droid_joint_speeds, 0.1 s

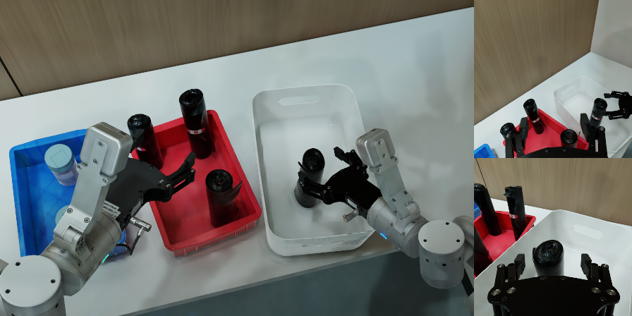R joints 27 46 -40 -90 55 21 -5, 603 -190 164, 83 37 -41, 40 -91 0, 70. L joints -38 29 27 -106 -50 51 -1, 574 64 365, 75 -59 -31, -62 -79 0, 70. Camera 193 42 1055, 45 -9 -89, -20 -98 0

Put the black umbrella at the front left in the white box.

[-0.27, 0.34, 0.18, -0.45, 0.19, 0.01, -0.12, 0.00, 0.00, 0.00, 0.00, 0.00, 0.00, 0.00, 0.00, 0.00]
